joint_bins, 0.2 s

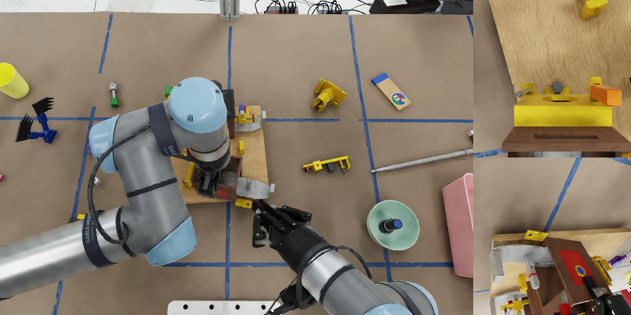R joints 1 -77 116 -45 50 243, 305 -70 186, 65 48 -58, -34 87 35, 13. L joints -28 -139 -94 -82 -110 -149, 397 21 122, -1 -4 -100, 98 -20 0, 77. Camera 187 -18 796, 35 -1 -94, 0 -100 1

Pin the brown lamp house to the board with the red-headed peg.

128 128 128 128 128 128 0 129 128 127 131 131 128 108
